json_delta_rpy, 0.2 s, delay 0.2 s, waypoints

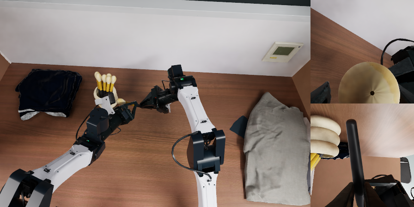R 453 6 159, -10 83 -55, -99 -14 -4, 11. L 435 61 186, 82 -48 -29, -13 -67 73, 63. Camera 65 -45 903, 47 0 -88, 5 -100 2

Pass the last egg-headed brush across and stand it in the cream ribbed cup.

{"right": {"position": {"x": 1.2, "y": -0.8, "z": -3.2}, "rotation": {"roll": -0.5, "pitch": 0.4, "yaw": -0.1}, "grip": 0.00}, "left": {"position": {"x": 9.5, "y": -1.1, "z": -0.9}, "rotation": {"roll": -0.7, "pitch": 0.4, "yaw": 1.2}, "grip": 0.70}}
